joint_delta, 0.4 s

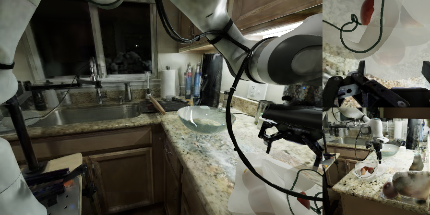R joints -13 36 -10 -92 10 132 -38, 665 -263 93, 8 -3 -100, -18 98 -4, 88. Camera 208 -344 350, 47 82 -31, 87 -50 -1

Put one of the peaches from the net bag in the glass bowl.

R487577520507511592500500
